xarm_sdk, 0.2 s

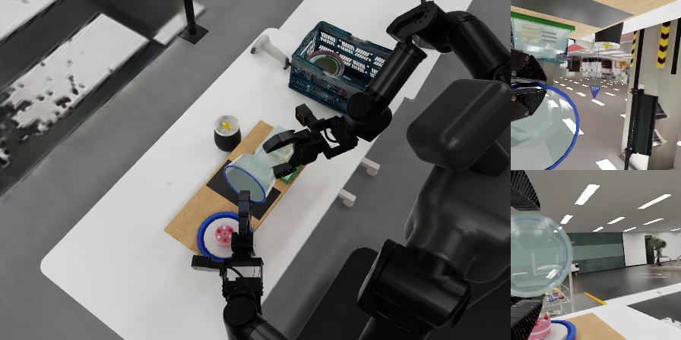R 438 9 271, 53 85 2, -7 6 -100, 101. L 436 86 215, 55 -83 9, 3 13 99, 8. Camera 91 552 1332, 28 -42 -86, -83 -55 0
right.set_servo_cartesian([438.0, 9.4, 271.3, -88.9, 5.2, -32.0])
right.set_gripper_position(847)
left.set_servo_cartesian([435.6, 85.6, 215.4, 84.9, 5.4, 32.7])
left.set_gripper_position(64)

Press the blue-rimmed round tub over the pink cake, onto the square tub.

right.set_servo_cartesian([438.8, 22.8, 272.1, -89.0, 5.2, -32.0])
right.set_gripper_position(816)
left.set_servo_cartesian([435.6, 85.8, 215.3, 84.9, 5.4, 32.7])
left.set_gripper_position(0)
